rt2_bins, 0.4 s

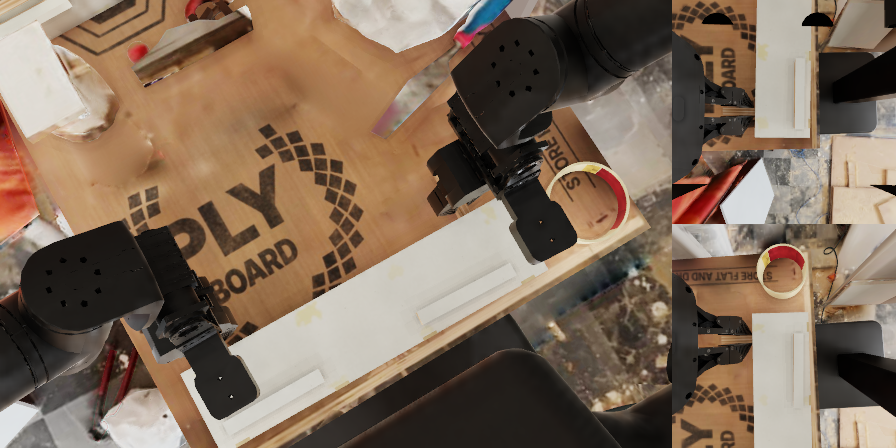R 270 -210 18, -3 0 -100, 3 100 0, 15. L 280 125 18, -7 0 -100, 3 100 0, 15. Camera 169 19 1006, 15 -9 -99, -51 -86 0

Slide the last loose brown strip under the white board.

0 127 128 127 128 128 128 183 128 128 128 128 130 128 183
